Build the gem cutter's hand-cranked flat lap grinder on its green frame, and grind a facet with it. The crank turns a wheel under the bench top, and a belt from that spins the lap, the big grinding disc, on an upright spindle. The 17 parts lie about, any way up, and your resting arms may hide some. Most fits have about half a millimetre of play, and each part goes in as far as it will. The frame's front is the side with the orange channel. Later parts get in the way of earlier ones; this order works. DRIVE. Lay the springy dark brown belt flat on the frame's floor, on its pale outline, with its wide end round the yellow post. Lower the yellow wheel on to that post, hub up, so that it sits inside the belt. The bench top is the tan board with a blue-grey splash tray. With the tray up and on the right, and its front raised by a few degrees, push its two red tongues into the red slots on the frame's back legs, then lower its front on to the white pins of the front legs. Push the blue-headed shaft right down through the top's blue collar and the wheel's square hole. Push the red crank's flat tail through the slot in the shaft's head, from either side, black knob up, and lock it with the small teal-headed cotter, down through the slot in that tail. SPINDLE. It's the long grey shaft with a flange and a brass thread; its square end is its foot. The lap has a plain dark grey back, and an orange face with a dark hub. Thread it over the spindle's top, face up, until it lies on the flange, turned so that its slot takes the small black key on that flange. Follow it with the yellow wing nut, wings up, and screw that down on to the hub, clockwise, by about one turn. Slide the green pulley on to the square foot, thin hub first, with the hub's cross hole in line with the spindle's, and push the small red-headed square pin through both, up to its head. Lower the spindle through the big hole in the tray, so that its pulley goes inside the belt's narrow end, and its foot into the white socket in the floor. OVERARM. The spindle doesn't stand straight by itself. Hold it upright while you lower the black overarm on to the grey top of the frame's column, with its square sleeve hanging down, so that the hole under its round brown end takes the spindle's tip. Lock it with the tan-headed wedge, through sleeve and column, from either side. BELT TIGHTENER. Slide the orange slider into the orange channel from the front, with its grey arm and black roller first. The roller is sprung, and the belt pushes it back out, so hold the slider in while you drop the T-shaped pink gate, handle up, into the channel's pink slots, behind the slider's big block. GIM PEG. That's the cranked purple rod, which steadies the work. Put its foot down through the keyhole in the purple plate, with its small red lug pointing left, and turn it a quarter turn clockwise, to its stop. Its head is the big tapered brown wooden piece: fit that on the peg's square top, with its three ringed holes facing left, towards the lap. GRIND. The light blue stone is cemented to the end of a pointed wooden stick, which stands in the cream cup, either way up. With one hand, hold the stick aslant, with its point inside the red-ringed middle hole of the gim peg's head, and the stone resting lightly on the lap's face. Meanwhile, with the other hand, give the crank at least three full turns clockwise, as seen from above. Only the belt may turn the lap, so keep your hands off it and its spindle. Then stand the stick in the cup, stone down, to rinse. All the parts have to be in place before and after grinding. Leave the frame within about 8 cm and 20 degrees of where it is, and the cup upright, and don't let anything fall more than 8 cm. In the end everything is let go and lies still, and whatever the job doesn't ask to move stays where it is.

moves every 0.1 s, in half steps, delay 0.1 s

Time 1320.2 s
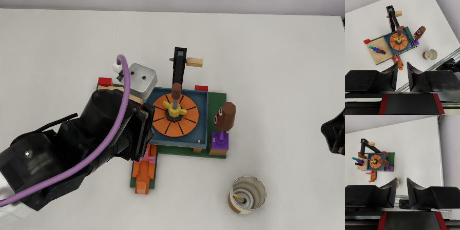C564 R579645320490564576599514502031 L491656321544558568588487454027

R528520502507494468500 L426512510494492513500
R521516512504496476500 L427512504494492513500
R514516522501498484500 L428514500493494514500
R509520526498500489500 L413512504491490513500
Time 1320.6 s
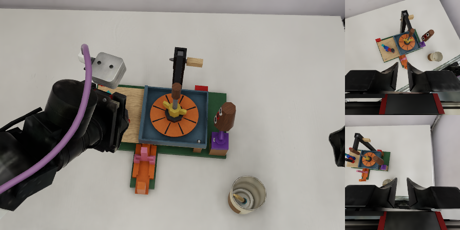C564 R581645317493561579600504505031 L481653324539557573591489460027

R508522524497500491500 L427516502491492513500
R508520524497502493500 L430512494492492512500
R504516519 L430512489492494512500
R502508516 L416510489492490512500
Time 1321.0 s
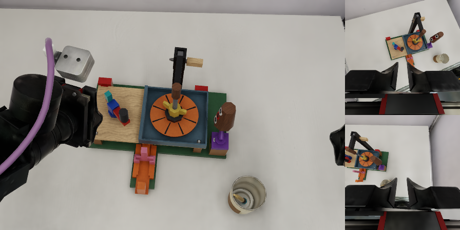C564 R582647319496562579600500505031 L468650325531556577594491468027

R501502510 L428512493492492512500
R499500504 L432514483492492512500
L432516479491492511500
L422514479491488511500
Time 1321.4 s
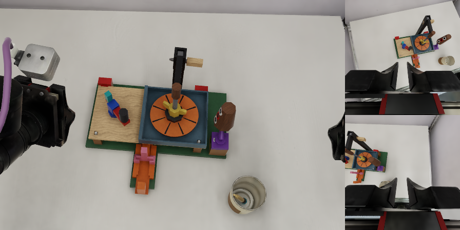C564 R582647321497562578600499505031 L456647324523554581597494477027

R498500496 L434516480491490511500
R499500494 L448518477491494511500
R498500496 L460522478488496511500
L463524480487496508500
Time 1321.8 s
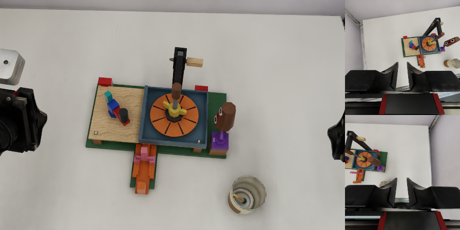C564 R582647321496562578600499505031 L447645321515552584599496484027

L466524482487496508500
L474524485486498507500
L479526488487500506500
L482526491487500506500
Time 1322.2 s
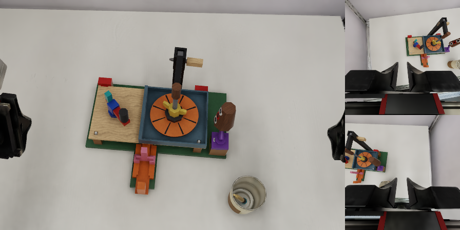C564 R582647321496562578600499505031 L441644319510552585599499489027

L484522492488500504500
L487522491488502504500
L486524493488502504500
L492524494488502504500
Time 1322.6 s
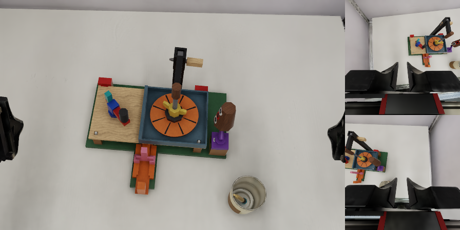C564 R582647321496562578600499505031 L438644317507551586600499492027

L497524498486504503500
L503526499486504503500
L503528502486504503500
L503526502486504503500
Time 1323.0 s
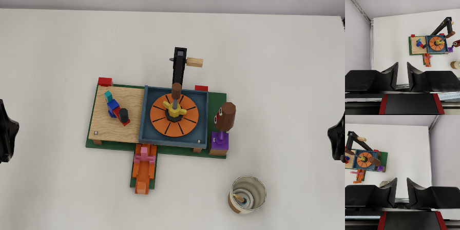C564 R582647321496562578600499505031 L437643317507551586600500492027

L502526504486504503500
L503524502487504501500
L503518502490502501500
L502510501494502501500
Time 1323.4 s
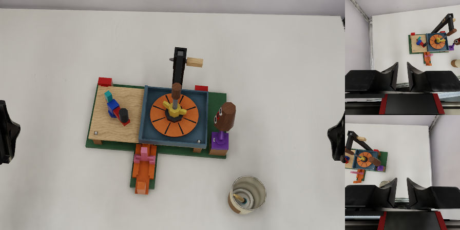C564 R582647321496562578600500505031 L437645316508554584600500491027

hold
hold
L498494499
L498494499
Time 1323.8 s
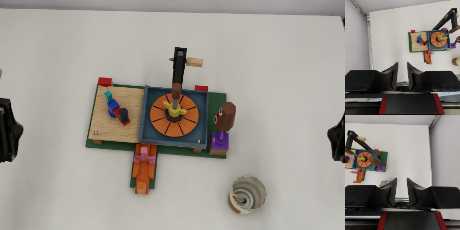C564 R582647320496562578600500505031 L437647317508557582599501490027

L498494499
L500496500
hold
hold
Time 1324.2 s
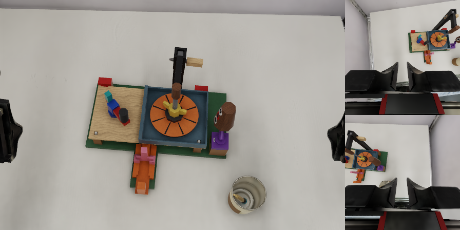C564 R582647320496562578600500505031 L437647317508556582599501490027

hold
hold
hold
hold
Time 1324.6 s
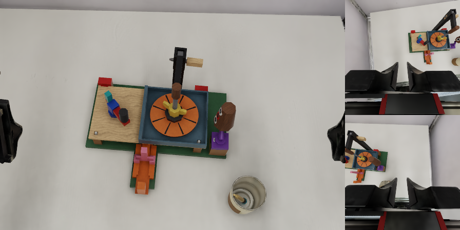C564 R582647320496562578600500505031 L437647316508556582599501490027

hold
hold
hold
hold
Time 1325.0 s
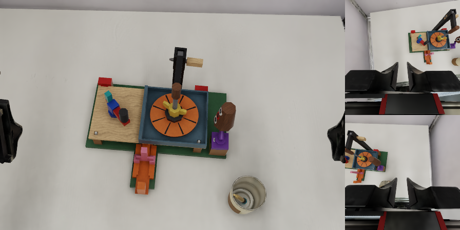C564 R582647320496562578600500505031 L437647316508556582599501490027

hold
hold
hold
hold
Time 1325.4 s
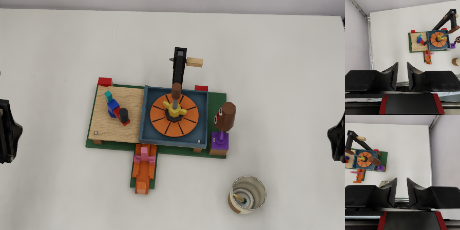C564 R582647320496562578600500505031 L437647317508556582599501490027

done
